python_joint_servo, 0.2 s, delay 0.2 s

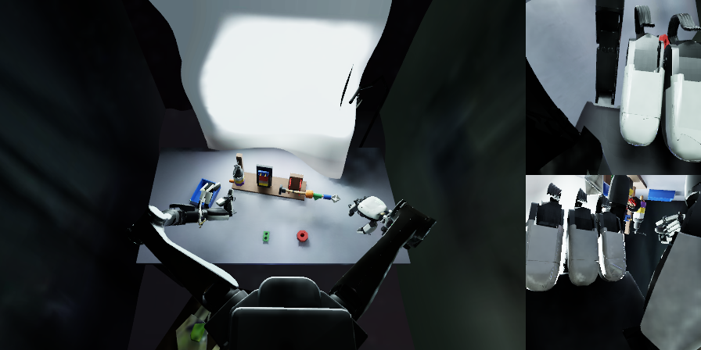R joints -99 -38 63 5 84 -27, 343 -306 120, -23 71 -66, -91 -41 -12, 56, tips 42 117 75, 45 35 81, 22 79 11, 36 77 -2, 48 77 -19. L joints 69 -47 69 -131 63 -22, 438 238 172, 99 -14 -9, -17 -85 -49, 39, tips 19 -105 82, 20 -40 83, 16 -73 18, 32 -72 8, 49 -71 -4. Camera -127 50 1248, 51 3 -86, 6 -100 0
right.servo_j([-1.731, -0.665, 1.092, 0.080, 1.468, -0.475])
right.gripper.move(0.056)
right.move_thumb(0.042, 0.117, 0.075)
right.move_index(0.045, 0.035, 0.081)
right.move_middle(0.022, 0.079, 0.011)
right.move_ring(0.036, 0.077, -0.002)
right.move_little(0.048, 0.077, -0.019)
left.servo_j([1.198, -0.828, 1.203, -2.278, 1.091, -0.376])
left.gripper.move(0.039)
left.move_thumb(0.019, -0.105, 0.082)
left.move_index(0.020, -0.040, 0.083)
left.move_middle(0.016, -0.073, 0.018)
left.move_ring(0.032, -0.072, 0.008)
left.move_little(0.049, -0.071, -0.004)

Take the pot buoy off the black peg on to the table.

right.gripper.move(0.060)
right.move_thumb(0.042, 0.116, 0.075)
right.move_index(0.045, 0.036, 0.081)
left.servo_j([1.138, -1.049, 1.441, -2.352, 1.334, -0.473])
left.gripper.move(0.049)
left.move_thumb(0.019, -0.106, 0.082)
